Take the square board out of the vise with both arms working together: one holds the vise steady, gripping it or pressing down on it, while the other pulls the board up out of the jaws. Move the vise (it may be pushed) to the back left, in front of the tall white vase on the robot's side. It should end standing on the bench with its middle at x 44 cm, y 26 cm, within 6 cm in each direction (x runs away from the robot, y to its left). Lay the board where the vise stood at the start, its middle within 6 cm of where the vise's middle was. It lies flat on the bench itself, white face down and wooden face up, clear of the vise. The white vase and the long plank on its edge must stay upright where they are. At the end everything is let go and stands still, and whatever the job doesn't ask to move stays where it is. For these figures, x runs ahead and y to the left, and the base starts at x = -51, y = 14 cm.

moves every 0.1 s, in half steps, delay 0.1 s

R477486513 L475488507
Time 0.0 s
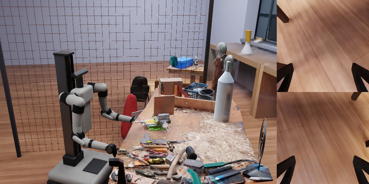C521 R492799625567566465468484407089e381748674 L538798752574564482463517409090e423748786

R452474526499496498500 L444482515499502503500
R449480523 L442488515
R440494522501496502500 L436500524502502506500
R437482526 L434488522
R451476523499496498500 L445486518501502504500
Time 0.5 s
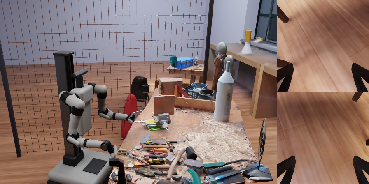C521 R481792632570564467470485406089e370751677 L527791754574564479460517410090e414751792

R450482525 L441492520
R442478528500496500500e438506523 L435484520500502504500e442508522
R452480526e448504521 L442488517e446506516
R451484529502494499500 L442494517501502504500
R442480532 L435486520501502504500
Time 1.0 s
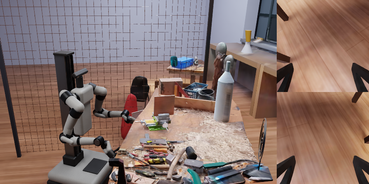C521 R469786637572562469471486405089e356752681 L514786758573565478459517410090e402752798

R451480529 L444486516
R454478536504492499500 L442482511500506506500
R453460539502490495500 L435468509500508506500
R462442546502488493500 L439444503502510506500
R472442551504486494500 L451444495500512511500
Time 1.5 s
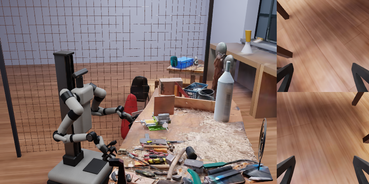C521 R458777646576560474474491404089e343747679 L500777759570567474454514412090e396747807

R483456523497488499500e462378363 L470456505507508506500e558386615
R492436524497486497500e483370397 L491432503506512504500e555384573
R499454520500490496500 L488450496503506503500
R500440528500488496500 L493436492501510504500
R497460520501492497500e492444512 L488448490501504502500
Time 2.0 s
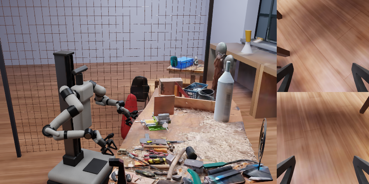C521 R457766651580556480482492402089e336725659 L495766758564571470446514417090e404727825

R502438529502488493500 L491434488500510504500
R502452523502492495500 L488448490501504502500
R503438531504488494500 L490434489500510506500
R504454522503490497500e493454526 L486448490501504502500
R505436526502488493500e488454530 L493432488500510504500
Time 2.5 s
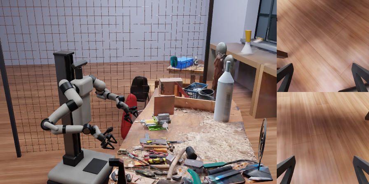C521 R458754656585551487490493401089e334714661 L493754756560573467440514421090e408710828

R502454523504492494500 L488446490501504502500
R501440532504488494500 L489434487500510506500
R501454521502492495500 L487448488501504502500
R504434528503488490500 L491432486500510504500
R500458523503490497500 L488448490501504502500
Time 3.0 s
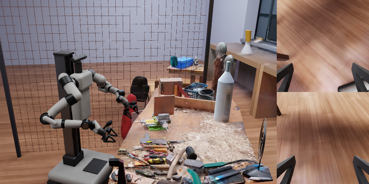C521 R459742661589545495496497400089e333703665 L491742753555575463434511425090e412693830

R502440529502488495500e494440507 L490434491502510506500
R501458519501490497500e499444509 L488448490499504503500
R504434528501488491500 L488434490500510506500
R501456521502492495500 L488450490501504502500
R502438529504488492500 L490432489501510504500
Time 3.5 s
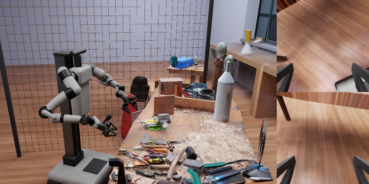C521 R460731666592540502503498400089e332691666 L489729751551577461429511430090e416675832

R501458519501490497500 L490448489499504503500
R504436528502488493500e505430479 L492430490501510504500
R501458521503490497500e508436480 L495448491501504502500
R503438526502488493500 L490430491503506503500
R504422533503484490500 L488410485500514506500
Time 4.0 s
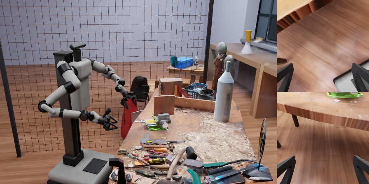C521 R460720671593535509510500400089e332679664 L486717747545578458424508435090e423655833

R503436531502488493500 L486432490501508504500e525402504
R504436533504486492500e513422478 L511418507508504493500e515410499
R500428540504484492500e514406474 L475420486504506505500e515400494
R505398541501482487500e511414466 L468400484505510509500e531354491
R503392542503482486500e507430467 L501368480501510497500e525352487
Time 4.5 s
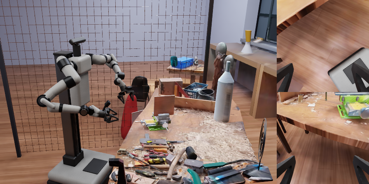C521 R461703679594526521522501402089e335664657 L479699744534582455417504445090e431627833

R499394549503480486500 L490376480501512502500
R497402550503480486500 L492384484501514502500
R498410548502482489500 L487392481501516504500
R499406539498480488500 L480396482502516506500
R507392531496480482500 L480394482502514506500
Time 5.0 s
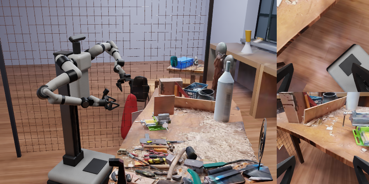C521 R460680693592514537537505407089e345643641 L475673739525584452411501455090e432601831

R506432517495488487500 L488436490501508504500
R506472500495496493500 L496476495
R500498496 L492506501
R497502497 L492508501
R497504497 L492506501
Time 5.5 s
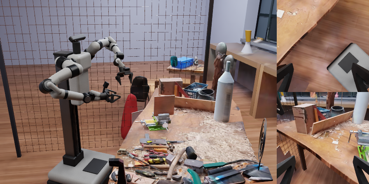C521 R462670695590508542542501409089e352633636 L474664738524584452409502458090e430593830

R497502499 L494506502
R499502498 L496504501
hold
hold
hold
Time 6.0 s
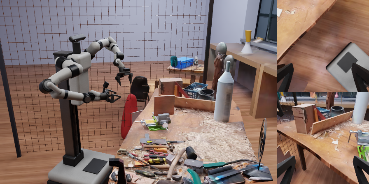C521 R462670695590508542542501409089e352633635 L474664738522585452409500459090e431594830

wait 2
B505500497
B510501495
B514501493
B518501493
B519502492
B519502492
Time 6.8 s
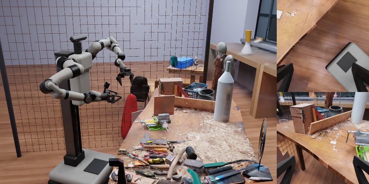C521 R464670693591508541541501409089e354633635 L477665735521585451408500460090e435594828

B519502492
B519503492
B519503493
B519503493
B519503493
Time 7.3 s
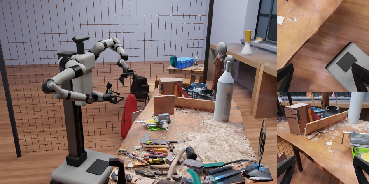C521 R469670689592508539539501408089e357633633 L483665731520585451408500462090e443594825

B519502493
B519502492
B519502492
B519503492
B519503492
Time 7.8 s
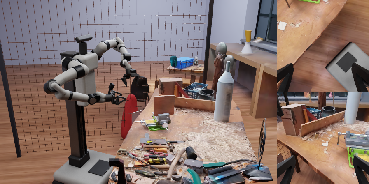C521 R474670685593508537537501407089e361633632 L488665727519585450407500464090e450594822

B519503493
B519503493
B519503492
B519503492
B519503492
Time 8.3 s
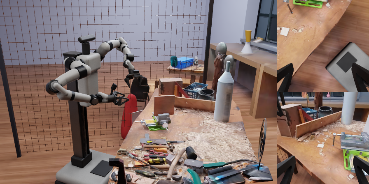C521 R478670682593508535535501407089e364633631 L493665724519585450406500465090e457594819

B519503492
B519502493
B519502493
B519502493
B519502493
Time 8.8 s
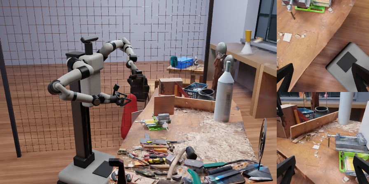C521 R483670678594508533533501406089e368633629 L499665719517585450405500467090e465594815

B519502492
B519502492
B519502492
B519502492
B519502493
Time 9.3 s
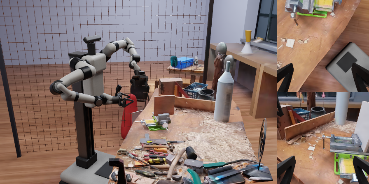C521 R488670674595508531531501405089e372633627 L505665715516585449405500469090e473594811

B519502493
B519502493
B519502492
B519501492
B519501492
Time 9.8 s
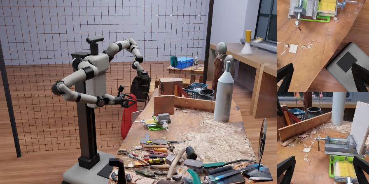C521 R493670670595508529529501404089e376633626 L510665711515585449404500471090e480594808

B519501492
B519501493
B519501493
B519501493
B519500493
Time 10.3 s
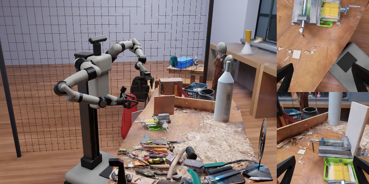C521 R497670666596508527527501404089e379633624 L515665706514585449404500473090e487594804

B520500492
B520500492
B520500492
B519501492
B519501493
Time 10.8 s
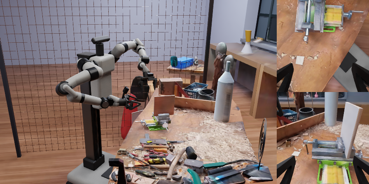C521 R501670662596508525525501403089e383633623 L521665702513585448403500475090e494594800

B519501493
B519500492
B519500492
B519500492
B519501493
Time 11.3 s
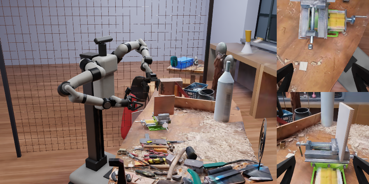C521 R505670657597508523523501403089e386633621 L525665697512585448403500477090e501594796

B519501493
B519501493
B520500492
B520500492
B520500492
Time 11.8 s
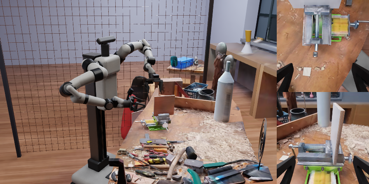C521 R510670653597508521521501402089e390633619 L530665692511585448402500479090e508594792

B520500492
B519501493
B519501493
B514500495
B509500497
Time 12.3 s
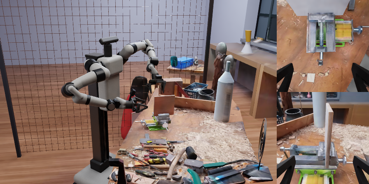C521 R514670649598508519519501402089e392633617 L535665687510585448402500481090e514594788

hold
hold
hold
hold
R518498502502502499478 L503524486
R537498504504502495478 L505550472
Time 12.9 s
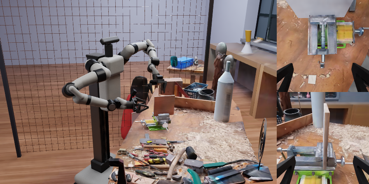C521 R515671648598509519519501402079e394635617 L536665686510585448402499481090e518596785

R538496506505502494489 L504556471
R538494510504498495500e523538509 L501556470
R538492510502498496500e528530505 L506554469503500498500e527534462
R537490509 L504554471e523524460
R523488506 L508518476
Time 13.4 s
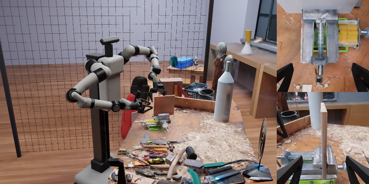C521 R524672649598506517517504401067e397644620 L535683682506587452402496481090e524607779

R517494508501498497487 L519498470494500492500
R517498508501498497487 L511516480
R517498508501498497493 L508522480
R514496507e517498496 L505518482e508502480
R511498509e517494493 L505514487e506492481
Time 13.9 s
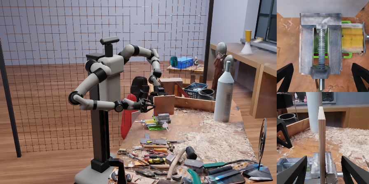C521 R527672650598505517517504402053e400648621 L537687677508586450402497480090e527611775

R511492502 L508506487
R512488499 L511498480497500495500
R510494500 L506506484
R511496502 L507510488
R508496502 L506506491
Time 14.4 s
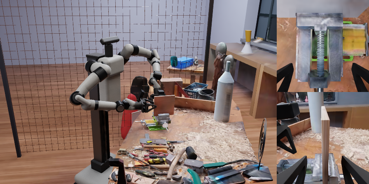C521 R529672650598504518518504402053e402648620 L537689675508586450402498481090e528611772

R504496502 L505500494e502492492
L505496494e502488492
L504494495
L506490491
R503496501 L505494494
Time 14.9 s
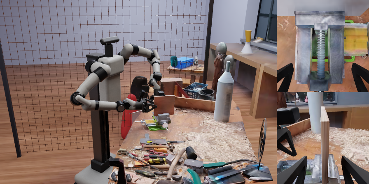C521 R530672650598504518517504402053e403649621 L537690675508586450402498481090e528611771

L504496495
L502496496
L503496498
L503498501
hold
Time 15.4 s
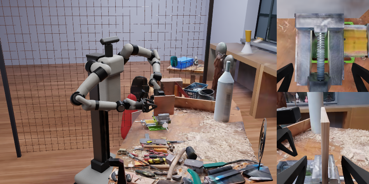C521 R530671650598504518517504402053e403650621 L538690674509586449402498480090e528612771

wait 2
R512500504500500500492 L507510495
R526498506500500500492 L512520489
R531494506500500500481 L507528486
R526494509502498499487 L498530487
R513496505500498500485 L493524493
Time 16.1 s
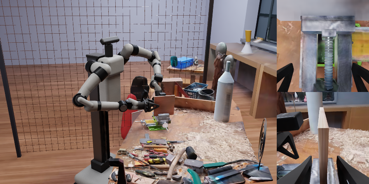C521 R535671650598504517517503401030e406652622 L541693672511585449402500480090e529614769

R503498505500498500492 L494518499
R501496504500498500473 L496508501500502500480
R501498504500498500478 L496504501500502500480
R500498500500500500490 L501502502502500499490
R500498500500500500490 L502502503502500499492
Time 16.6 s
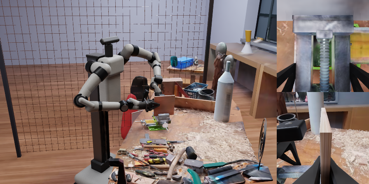C521 R536671651598504518518503402011e407653622 L539695671509585449402499481079e529616768

R500498500500500500490 L502502503502500499492
L502502503502500499492
L502502503
L502502503
R503480501 L502502503
R504462502 L502502503
R506450501 L502502503
R508436504 L502504503
R509424506503500491490 L502502503
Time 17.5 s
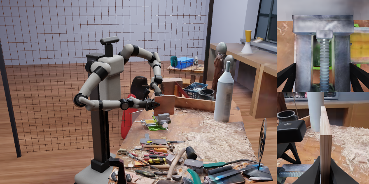C521 R536671651598511518518503402011e408651620 L539695671509585449402499481079e529615768

R509418506501500487490 L503502505e499488496
R512410507502500484490 L503502505e499486496
R513412508502500482490 L503504508
R514408510503498479490 L505500504
R514418510502498482490 L502504506
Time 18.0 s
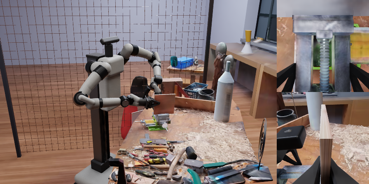C521 R537660652598507518518503402011e409648618 L539695671509585448402499482079e530615767

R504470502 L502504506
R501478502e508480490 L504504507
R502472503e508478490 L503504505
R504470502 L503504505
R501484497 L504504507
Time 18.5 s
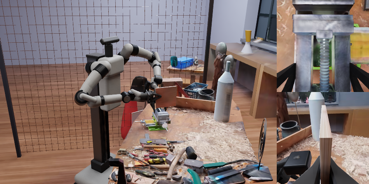C521 R538656652598505518518503402011e411646617 L539695671509585448402499482079e530614767

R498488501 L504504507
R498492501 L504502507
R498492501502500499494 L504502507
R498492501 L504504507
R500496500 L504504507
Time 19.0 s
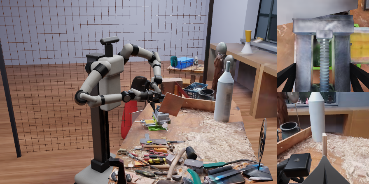C521 R538655652598505519518503402000e411645617 L539695671509585448402499482079e530614767

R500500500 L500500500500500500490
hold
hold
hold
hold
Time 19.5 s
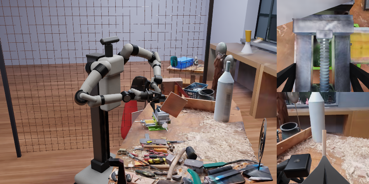C521 R538654652598504519518503402000e411645617 L539695671509585448402499482079e530614767

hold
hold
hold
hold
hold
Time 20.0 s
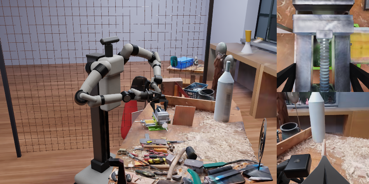C521 R538654652598504519518503402000e411645617 L539695671509585448402499482079e530614767

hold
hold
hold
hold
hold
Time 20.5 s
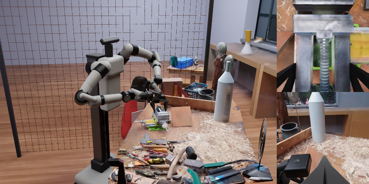C521 R538654652598504519518504402000e411645617 L539695671509585448402499482079e530614767

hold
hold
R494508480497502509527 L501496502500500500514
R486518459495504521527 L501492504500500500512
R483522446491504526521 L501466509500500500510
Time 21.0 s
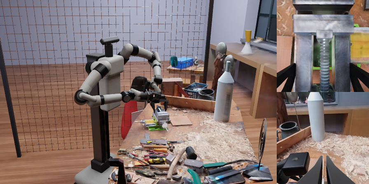C521 R537657648598511517517504401023e410642615 L539695671509585448402499482088e529613768

R482516449492504524500 L500442510
R483518451492504524500 L512438525502500503500
R483518451492502524500e496426483 L529446536504502502500
R489516459493502522500e504436488 L547472551507502503500
R494516463492502517500 L549488551508502502500
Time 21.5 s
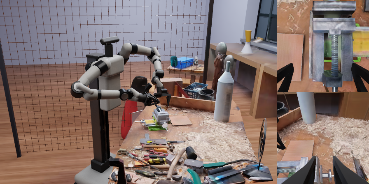C521 R533662637594531513513502401026e408629611 L545684677508586450402499483089e527605772

R497518471494502516500 L554500555508502502500
R498514482498500511500 L536500538506500501500
R501514484498500511507 L538498537506500501500
R504520485499500513507e517482496 L544500543507502503500
R508524480498502516500e521482495 L559500554508500502500
